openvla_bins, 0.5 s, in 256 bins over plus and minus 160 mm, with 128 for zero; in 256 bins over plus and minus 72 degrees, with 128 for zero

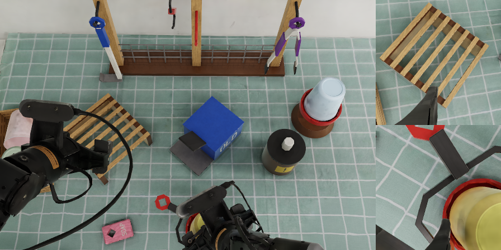R 44 198 763, -19 7 98, 87 -46 20, 76. L -181 35 686, 21 -17 96, 97 10 -20, 83. Camera 862, -2 -41 -91

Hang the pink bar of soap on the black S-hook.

133 125 102 128 128 128 194 153 226 164 91 118 104 208
